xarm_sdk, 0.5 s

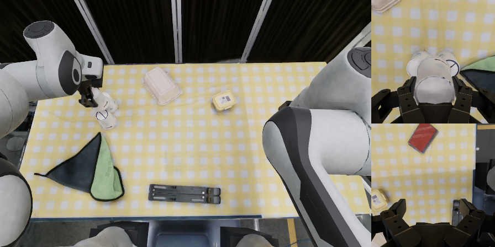R 332 -254 315, -1 -1 -100, -100 0 1, 85. L 518 352 168, 0 0 -100, -99 -12 0, 57. Camera 143 -7 879, 37 2 -93, 5 -100 0
right.set_servo_cartesian([331.8, -253.5, 314.6, 179.4, -0.8, -90.3])
right.set_gripper_position(849)
left.set_servo_cartesian([517.7, 351.6, 167.6, -179.8, 0.0, -83.1])
left.set_gripper_position(573)

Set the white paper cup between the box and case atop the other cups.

left.set_servo_cartesian([519.7, 352.5, 156.6, -180.0, 0.0, -83.2])
left.set_gripper_position(572)
